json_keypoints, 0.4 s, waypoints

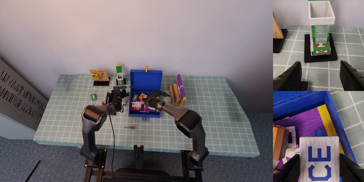R 345 -67 73, 35 -14 -93, -38 -93 0, 48. L 453 178 83, 87 2 -49, 4 -100 2, 48. Camera -126 20 1053, 50 3 -86, 2 -100 -2
{"right": {"points": [302.8, -50.3, 184.0, 357.8, -35.9, 72.9, 332.3, -98.8, 72.9]}, "left": {"points": [348.9, 175.1, 141.8, 454.6, 143.6, 83.5, 451.9, 211.8, 81.8]}}

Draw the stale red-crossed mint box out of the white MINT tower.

{"right": {"points": [303.7, -49.9, 208.6, 357.6, -36.0, 97.7, 334.7, -94.8, 97.1]}, "left": {"points": [349.0, 175.3, 142.0, 454.7, 143.9, 83.6, 451.9, 212.5, 81.9]}}
